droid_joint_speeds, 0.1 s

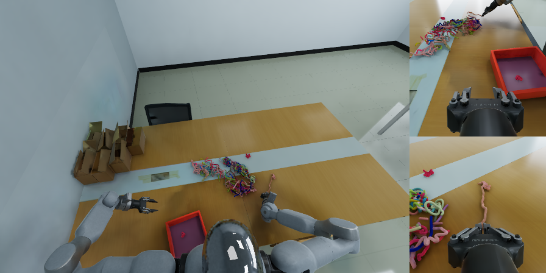R joints -19 24 -65 106 102 19 55, 477 -399 20, 66 -31 -69, -47 -88 -5, 5. L joints -4 1 70 -86 -46 -15 65, 362 375 152, 13 -71 -70, -98 -18 0, 51. Camera -49 49 1308, 65 0 -76, -3 -100 -3

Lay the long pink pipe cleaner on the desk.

[0.01, 0.00, 0.00, 0.00, 0.00, 0.00, -0.01, 0.75, 0.00, 0.00, 0.00, 0.00, 0.00, 0.00, 0.00, 0.49]
